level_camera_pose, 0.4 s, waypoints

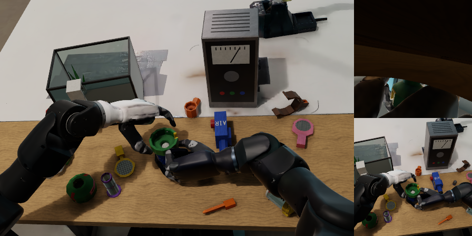R -119 685 473, -63 35 69, -68 19 -71, 49, tips -18 68 182, -20 138 190, -26 87 129, -44 91 126, -64 96 121. L -132 638 481, 38 88 -29, 61 -1 79, 73, tips 9 81 159, 8 176 161, 19 114 109, 37 109 105, 54 114 103. Camera 710, -11 76 64, 99 14 0
R470671368437535569432519429049t500500500i500500500m500500500r500500500l500500500 L467659370538588471561499579073t500500500i500500500m500500500r500500500l500500500

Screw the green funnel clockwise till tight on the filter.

R470673367437538568434519428000 L468660368546587482538499593079t500501500
